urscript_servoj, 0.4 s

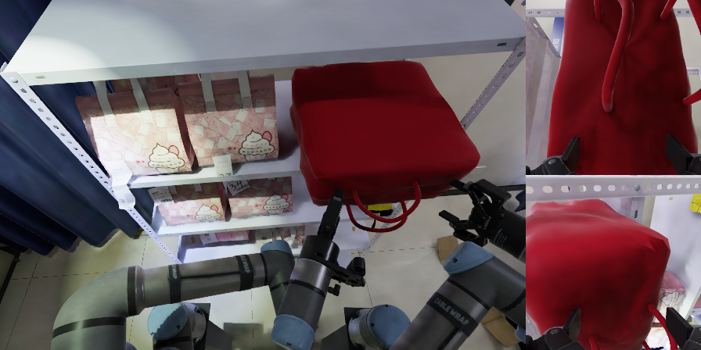R joints -134 -45 -113 -83 157 41, 227 -390 1524, 77 53 -34, -38 -5 -93, 88. L joints -165 -87 -110 17 143 90, 217 -141 1523, 93 -36 0, 0 0 -100, 88. Camera -114 -5 2126, 55 5 -83, 3 -100 -4
servoj([-2.3324, -0.7909, -1.9665, -1.4404, 2.7400, 0.7185]) # right
rq_move(0) # right
servoj([-2.8738, -1.5182, -1.9284, 0.3045, 2.4993, 1.5650]) # left
rq_move(0) # left

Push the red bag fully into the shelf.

servoj([-2.1928, -0.8250, -2.0058, -1.1367, 2.6598, 0.9759]) # right
servoj([-2.7832, -1.5092, -1.9291, 0.2978, 2.4149, 1.5678]) # left
